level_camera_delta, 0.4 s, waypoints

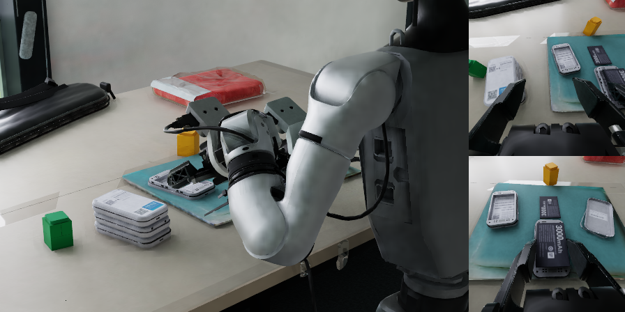R 58 515 1238, -53 59 61, 74 -3 67, 47. L -57 476 1133, -54 56 63, 76 0 65, 74. Camera 550, 0 37 93, 100 0 0

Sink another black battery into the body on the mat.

R500508502501502499489 L500500500500500500501
